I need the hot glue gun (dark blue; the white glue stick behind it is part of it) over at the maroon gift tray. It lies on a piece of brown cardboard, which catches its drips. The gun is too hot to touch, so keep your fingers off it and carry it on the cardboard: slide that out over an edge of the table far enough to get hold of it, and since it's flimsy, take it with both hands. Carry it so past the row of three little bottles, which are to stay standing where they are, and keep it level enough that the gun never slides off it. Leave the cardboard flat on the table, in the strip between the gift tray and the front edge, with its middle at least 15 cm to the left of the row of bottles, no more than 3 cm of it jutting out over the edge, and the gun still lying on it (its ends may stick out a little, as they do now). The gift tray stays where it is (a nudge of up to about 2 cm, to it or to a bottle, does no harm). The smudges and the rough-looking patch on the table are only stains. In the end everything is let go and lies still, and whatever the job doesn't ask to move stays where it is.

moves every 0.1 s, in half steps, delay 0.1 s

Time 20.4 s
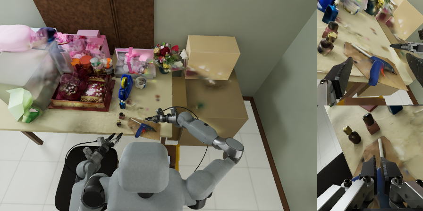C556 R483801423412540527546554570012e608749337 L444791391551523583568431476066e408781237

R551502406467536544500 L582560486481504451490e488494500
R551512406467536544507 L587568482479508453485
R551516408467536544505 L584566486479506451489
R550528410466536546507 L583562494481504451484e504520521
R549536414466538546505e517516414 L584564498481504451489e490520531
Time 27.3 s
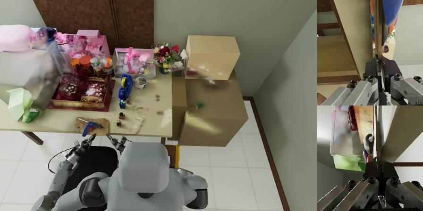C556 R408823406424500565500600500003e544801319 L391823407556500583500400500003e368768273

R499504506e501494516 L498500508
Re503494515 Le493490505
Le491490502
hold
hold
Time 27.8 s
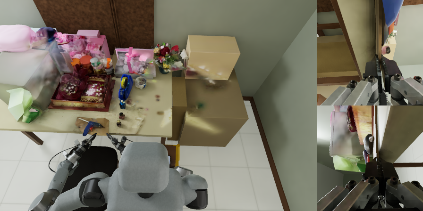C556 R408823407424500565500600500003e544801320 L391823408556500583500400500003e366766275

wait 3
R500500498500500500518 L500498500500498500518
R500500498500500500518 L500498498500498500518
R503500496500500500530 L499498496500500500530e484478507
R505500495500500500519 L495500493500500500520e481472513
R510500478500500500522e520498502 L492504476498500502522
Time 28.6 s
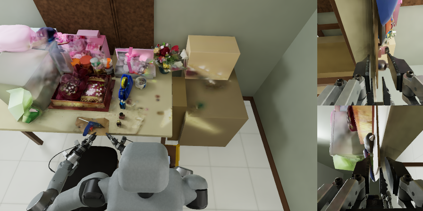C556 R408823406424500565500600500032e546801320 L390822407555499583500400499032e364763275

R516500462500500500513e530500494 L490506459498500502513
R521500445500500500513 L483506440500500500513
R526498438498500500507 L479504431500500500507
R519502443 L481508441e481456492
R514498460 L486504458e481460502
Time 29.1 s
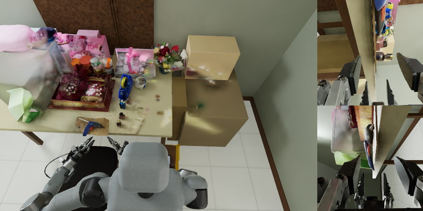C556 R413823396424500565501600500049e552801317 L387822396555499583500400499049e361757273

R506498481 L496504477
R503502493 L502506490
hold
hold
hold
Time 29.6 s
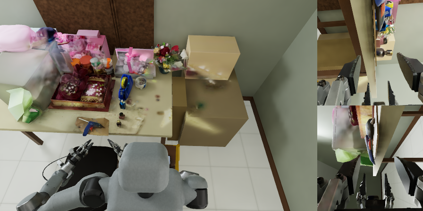C556 R414823392424500565500600500049e554802315 L386822392556500583500400500049e359752273

hold
hold
hold
hold
hold
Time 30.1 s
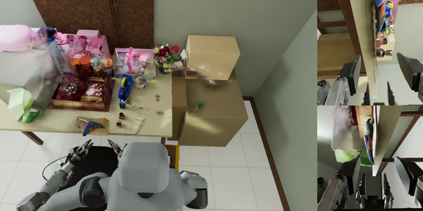C556 R414823392424501565500600500049e554802315 L386822392555500583500400500049e359752273

hold
hold
hold
hold
hold
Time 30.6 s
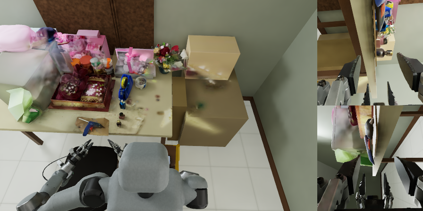C556 R414823392424501565500600500049e554802315 L386822392555500583500400500049e359752273

done
